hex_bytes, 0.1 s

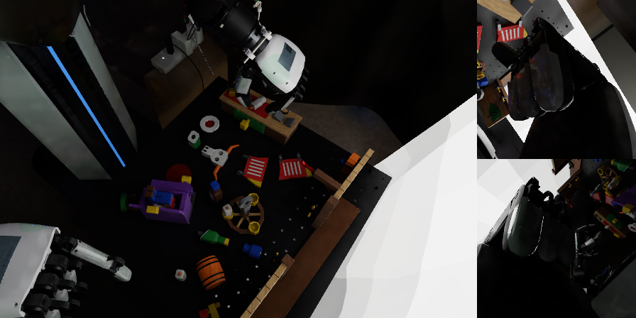R -201 450 69, 40 82 40, -92 38 14, 95, tips 34 132 70, 35 10 80, 24 75 5, 40 72 -8, 55 71 -20. L 42 548 424, -27 90 -35, 95 19 -23, 31, tips 18 -100 81, 17 -43 83, 14 -73 18, 31 -74 7, 48 -74 -3. Camera 665, 0 88 48, 100 0 0

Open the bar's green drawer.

8008008008008008000008008008008008008008008008008008008008008008008187E682C7BF87F88AB19800800800800800800800800800800800800800800800
